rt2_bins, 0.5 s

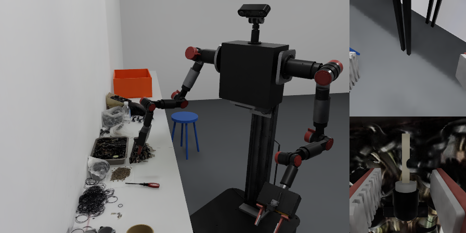R 400 -510 36, 16 -21 -96, -81 -59 -1, 35. L 548 396 81, 75 2 -67, 0 -100 -2, 70. Base. Camera 1478 795 872, -68 -64 -34, -69 73 0

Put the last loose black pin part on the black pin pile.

0 125 130 136 128 130 129 124 128 128 128 128 128 128 0 128 128 128
